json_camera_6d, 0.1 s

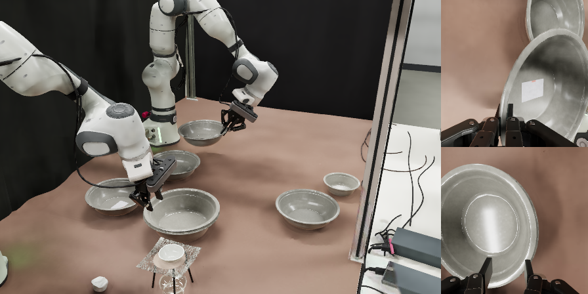R -204 169 1299, 15 75 64, -51 61 -60, 44. L 14 -65 1841, -57 73 38, -82 -54 -19, 8. Camera 860, 0 -90 -43
{"right": {"position": [-0.204, 0.169, 1.299], "rotation": [0.848, 0.239, -0.474, -0.510, 0.613, -0.603], "gripper": 0.044}, "left": {"position": [0.014, -0.065, 1.841], "rotation": [-0.063, 0.421, -0.905, -0.819, -0.540, -0.194], "gripper": 0.008}}

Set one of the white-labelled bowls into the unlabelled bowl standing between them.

{"right": {"position": [-0.222, 0.148, 1.341], "rotation": [0.798, 0.261, -0.544, -0.575, 0.601, -0.555], "gripper": 0.044}, "left": {"position": [-0.023, -0.052, 1.815], "rotation": [0.068, 0.426, -0.902, -0.834, -0.472, -0.286], "gripper": 0.000}}
